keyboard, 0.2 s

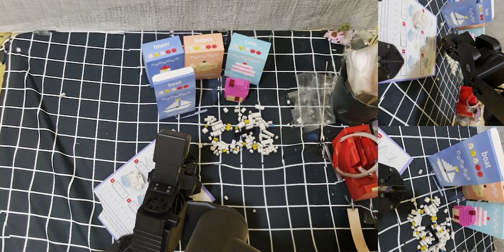R -4 799 247, 16 73 66, 97 0 -22, 9. L -91 820 99, 69 33 65, 69 0 -73, 0. Camera 836, 0 93 37, 100 0 0

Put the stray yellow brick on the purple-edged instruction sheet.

R> a8 f5 s4 k1 x8
